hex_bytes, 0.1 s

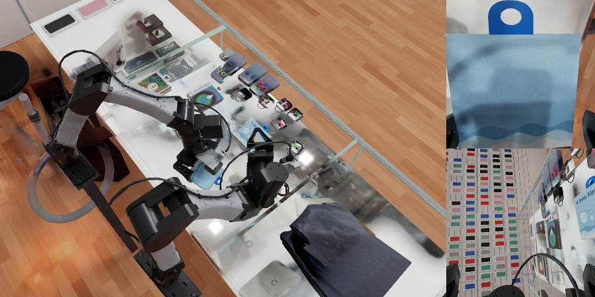R 94 911 560, -1 17 98, 4 98 -17, 98. L -79 1078 573, 12 97 -21, -57 -10 -82, 97. Camera 1099, 0 86 51, 100 0 0

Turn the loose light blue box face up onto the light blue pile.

80080080080080080000080880281A8417EA80C000
